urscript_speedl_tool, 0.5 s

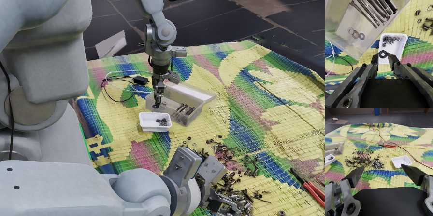R 142 575 470, 61 59 53, 65 2 -76, 101. L -24 709 1005, -8 100 -1, 19 1 -98, 24. Camera 809, 0 59 81, 100 0 0

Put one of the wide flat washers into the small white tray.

speedl(in_tool([0.000, 0.000, 0.000, 0.00, 0.00, 0.00]), a=5) # right
rq_move(0) # right
speedl(in_tool([-0.026, 0.027, 0.014, 0.00, 0.01, -0.02]), a=5) # left
rq_move(211) # left
